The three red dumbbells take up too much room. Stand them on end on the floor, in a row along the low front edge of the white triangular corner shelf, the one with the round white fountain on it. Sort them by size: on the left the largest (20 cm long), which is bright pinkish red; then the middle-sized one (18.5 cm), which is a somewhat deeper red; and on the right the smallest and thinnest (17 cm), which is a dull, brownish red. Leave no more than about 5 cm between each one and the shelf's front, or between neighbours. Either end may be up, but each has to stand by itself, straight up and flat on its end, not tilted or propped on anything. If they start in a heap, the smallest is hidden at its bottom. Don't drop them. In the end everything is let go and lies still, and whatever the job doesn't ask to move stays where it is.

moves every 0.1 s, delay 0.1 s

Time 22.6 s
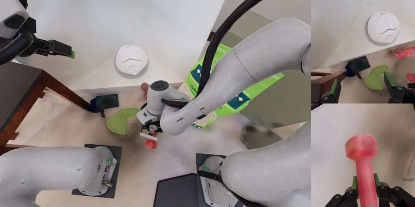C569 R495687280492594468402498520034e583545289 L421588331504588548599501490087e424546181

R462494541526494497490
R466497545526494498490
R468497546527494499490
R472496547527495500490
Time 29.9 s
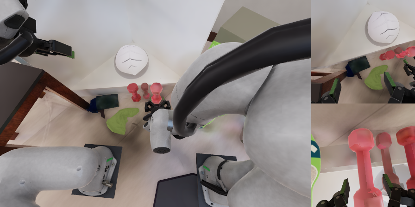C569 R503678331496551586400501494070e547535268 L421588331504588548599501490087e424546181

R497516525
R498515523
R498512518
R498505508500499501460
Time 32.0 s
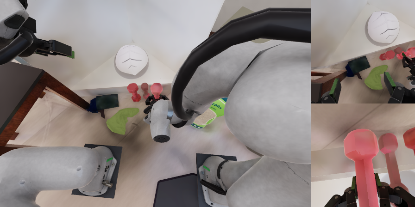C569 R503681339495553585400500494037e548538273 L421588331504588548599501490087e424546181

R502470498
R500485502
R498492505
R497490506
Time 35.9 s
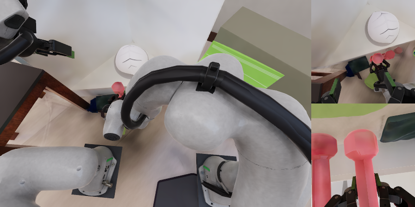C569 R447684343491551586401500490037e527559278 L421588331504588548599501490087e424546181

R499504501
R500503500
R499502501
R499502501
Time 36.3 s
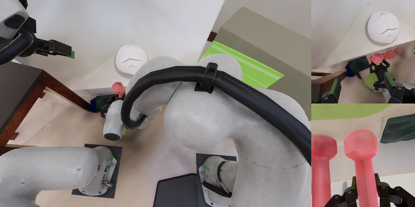C569 R447685343491551586401500490037e527560278 L421588331504588548599501490087e424546181

R499502501
R499502501
hold
hold
hold
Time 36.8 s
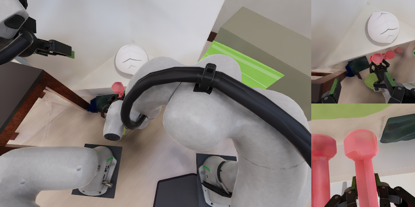C569 R447685344491550586401501489037e526560278 L421588331504588548599501490087e424546181

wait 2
R500501499500500500521
R500500499500500500521
R501497495500500500521
R504500487498500499514
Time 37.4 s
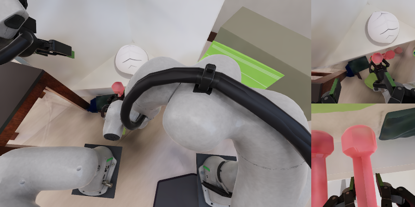C569 R445683345490548587401500489049e526559278 L421588331504588548599501490087e424546181

R509497473497501499500
R510490464
R512480454496496501529
R515478453495491502529
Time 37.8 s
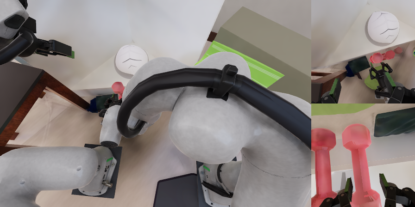C569 R445676334489549587401499488059e529552273 L421588331504588548599501490087e424546181

R521471463494484504527
R522467473494480504517
R525470495497483499508
R525473511502487494500
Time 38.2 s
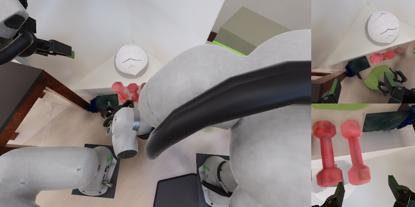C569 R451660322467551580407494465088e541535263 L421588331504588548599501490087e424546181

R516487509501493494500
R512496499499498496500
R507503495
R506507495
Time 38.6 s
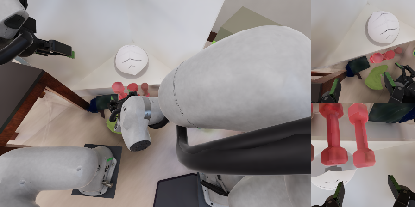C569 R455651325462549578410500456088e549529258 L421588331504588548599501490087e424546181

R506510496497500499500
R506509497497500499500
R505509497
R505508497
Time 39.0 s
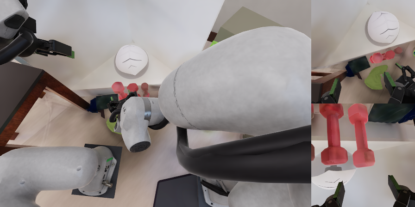C569 R455652325462550578410500456088e549529257 L421588331504588548599501490087e424546181

R503506498
R502503499
R502502499
R501502499
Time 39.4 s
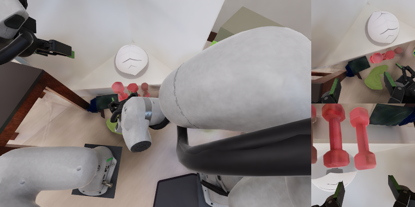C569 R456653325462551577410500456088e549529258 L421588331504588548599501490087e424546181

hold
hold
hold
hold
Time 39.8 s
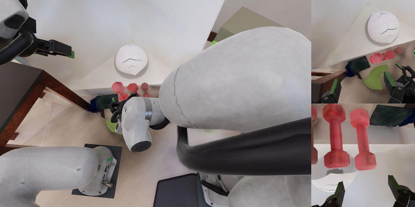C569 R456654324462552577410500456088e549529258 L421588331504588548599501490087e424546181

hold
hold
hold
hold
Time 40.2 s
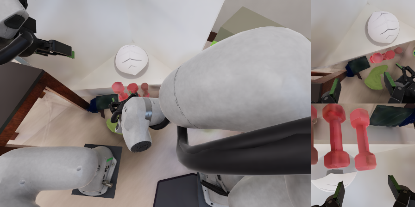C569 R456654324462552577410500456088e549529258 L421588331504588548599501490087e424546181

hold
hold
hold
hold
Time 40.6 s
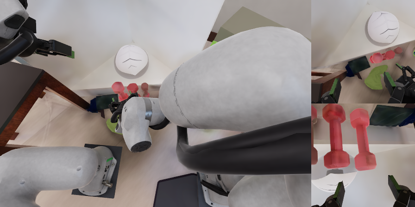C569 R456654324462552577410500456088e549529258 L421588331504588548599501490087e424546181

done
